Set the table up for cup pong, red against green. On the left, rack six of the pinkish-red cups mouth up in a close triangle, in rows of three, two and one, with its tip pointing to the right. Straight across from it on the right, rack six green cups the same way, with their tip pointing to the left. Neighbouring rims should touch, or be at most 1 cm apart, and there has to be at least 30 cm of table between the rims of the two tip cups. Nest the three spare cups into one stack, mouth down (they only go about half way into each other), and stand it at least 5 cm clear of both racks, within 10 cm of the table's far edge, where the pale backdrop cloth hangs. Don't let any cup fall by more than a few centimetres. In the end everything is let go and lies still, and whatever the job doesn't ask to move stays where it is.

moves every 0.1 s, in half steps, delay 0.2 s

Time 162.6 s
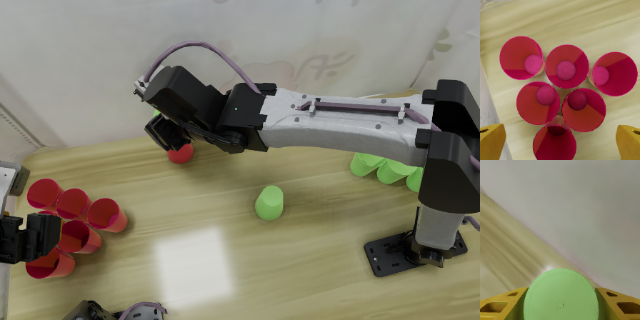C567 R463643325444569546564501577044 L414638276506590542599500486077

R502546500497500493490
R502546500497500493490
R502548500497500493490
R502550500499500494490
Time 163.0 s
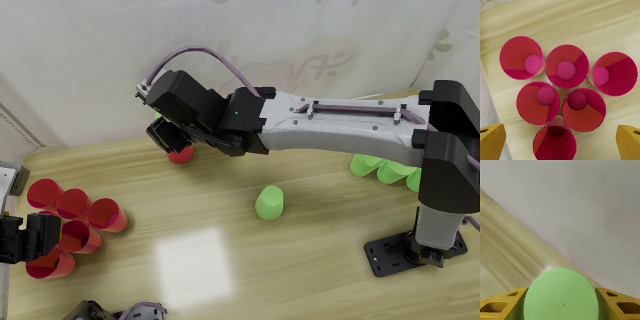C567 R463645325443568546564502577044 L414638276506590542599500486077

R502550500499500494490
R502550500498500491490
R502546500498500491490
R502544500498500491490
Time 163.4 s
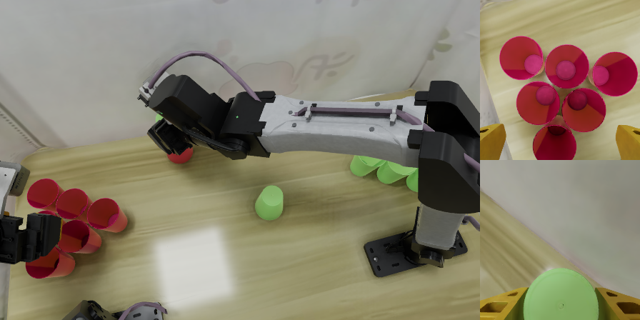C567 R463647325442567546564502577044 L414638276506590542599500486077

R502544500498500491490
R502544500498500491490
R502542500498500491490
R502542500498500491490
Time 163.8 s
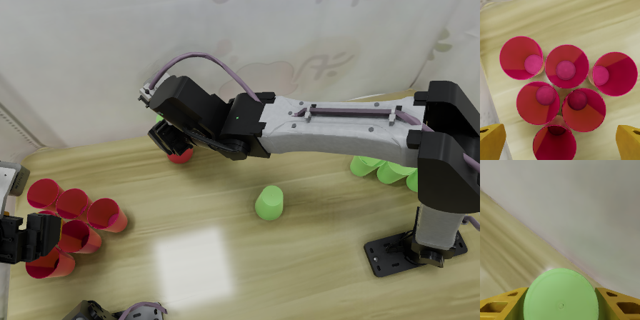C567 R463647325442567546564502577044 L414638276506590542599500486077

R502540500498500491490
R502534500497500493490
R500520500
R500506500
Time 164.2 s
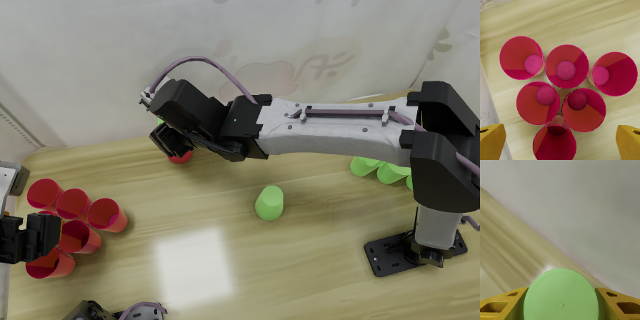C567 R463651325444569546564501577044 L414638276506590542599500486077

R498502500
hold
R491464502503500507522
R485424505506500513522
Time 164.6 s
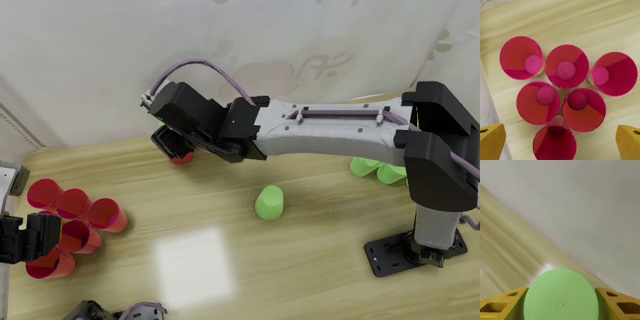C567 R464652325445570546564501577044 L414638276506590542599500486077

R488396498506494511514
R494372491506488511500
R523390464503472505500
R551404439502458500500
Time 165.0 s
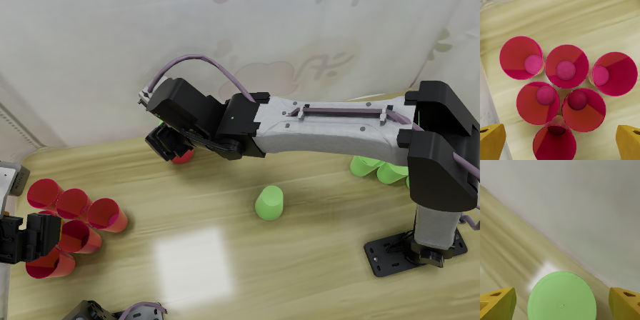C567 R463650325446571545564500577065 L414638276506590542599500486077

R582432412502440500500
R605468392502428500500
R622494389502424502500
R627498392503424507500
